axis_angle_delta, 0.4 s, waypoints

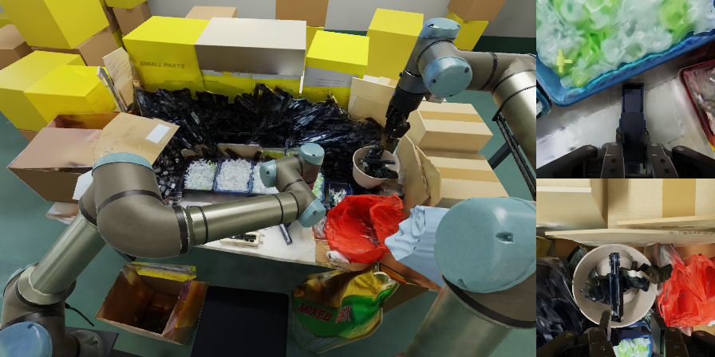R 658 -373 333, 0 0 -100, -100 0 0, 44. L 520 -100 32, -9 8 -99, -47 -88 -3, 18. Camera 0 -55 864, 64 7 -77, 10 -99 0

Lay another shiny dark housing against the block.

right position: 0.0 0.0 0.0; gripper: 4.3
left position: -0.9 13.6 2.6; rotation: -0.17 -0.01 -0.99 24.9; gripper: 0.0
